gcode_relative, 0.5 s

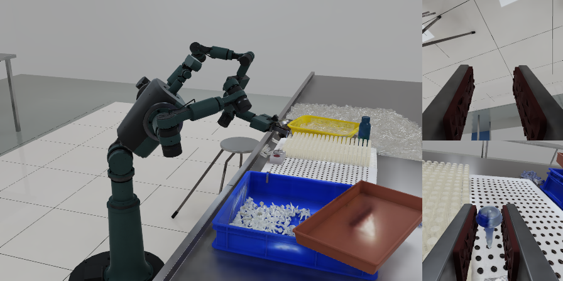R 776 -207 165, 71 -67 -23, -65 -74 14, 14. L 665 363 173, -30 34 -89, -82 -58 5, 23. Base. Camera 28 -2010 826, 21 92 -34, 98 -22 0

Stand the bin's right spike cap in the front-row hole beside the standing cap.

T1 G91 G1 X-22.4 Y66.7 Z-15.6 A-2.2 B3.6 C9.1 S10.6
T2 G91 G1 X0.0 Y0.0 Z0.0 A0.0 B0.0 C0.0 S21.5
